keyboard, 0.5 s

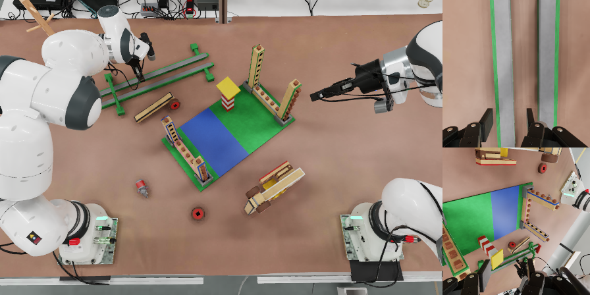R 274 675 416, -77 64 1, -54 -64 -54, 51. L -372 993 720, 0 100 -1, 40 -1 -92, 45. Camera 1036, -1 94 35, 100 1 0

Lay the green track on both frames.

L> f12
